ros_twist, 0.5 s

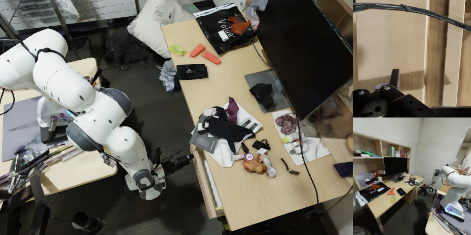R 483 -340 -128, 97 12 -21, 21 1 98, 83. Camera 308 -645 1024, 14 43 -89, 95 -30 0

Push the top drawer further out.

twist: {linear: {x: 0.015, y: -0.102, z: -0.019}, angular: {x: 0.00, y: 0.80, z: -0.13}}
gripper: {position: 0.088}
